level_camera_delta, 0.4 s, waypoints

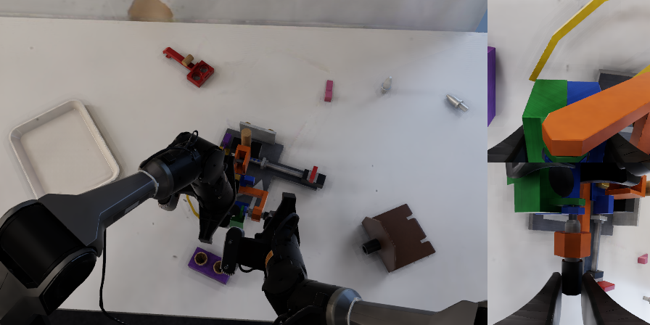R 41 764 245, -5 71 70, 18 -69 70, 14. L -49 807 277, 15 99 -6, 25 2 97, 40. Camera 873, -2 90 43, 100 2 0

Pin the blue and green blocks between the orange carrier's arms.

R492500502500499501486 L500500500500500500460
